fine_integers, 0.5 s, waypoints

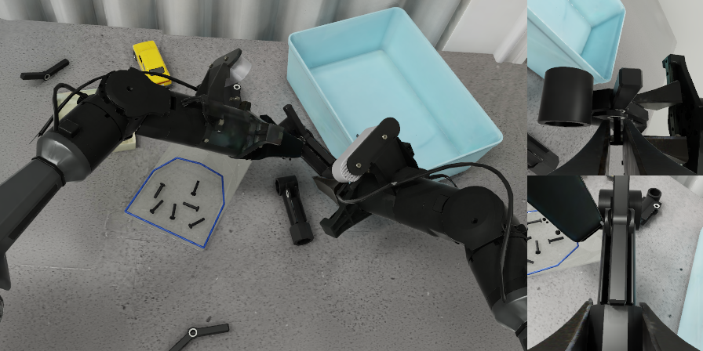R 331 -163 154, 59 49 -64, 71 -70 12, 30. L 354 -96 187, 5 -91 -41, -49 -38 78, 7. Camera 0 -3 714, 50 -10 -86, -2 -99 11
33131,-16304,15409,-24185,-10886,-12050,2991,35401,-9596,18726,19590,-4831,3743,668

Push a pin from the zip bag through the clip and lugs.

32350,-15486,15209,-23909,-11412,-11740,0,34816,-8982,18526,19564,-4520,4136,0
